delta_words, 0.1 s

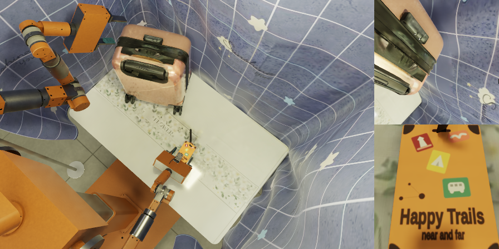R -18 1422 267, 38 70 60, 84 0 -54, 87. L -241 868 594, 63 65 42, 54 -76 36, 88. Camera 1439, 0 96 29, 100 0 0

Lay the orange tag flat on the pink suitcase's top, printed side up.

R close 4 L right 2 down 4 near 2 tipaway 0 close 1
